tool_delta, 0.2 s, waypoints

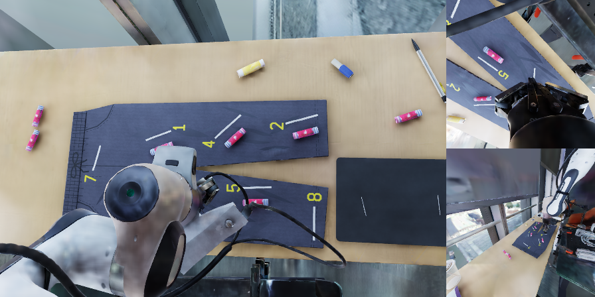R -196 822 34, 0 100 0, -78 0 -63, 1. Camera 850, -17 97 18, 99 17 0

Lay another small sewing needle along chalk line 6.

R502505501500500500499
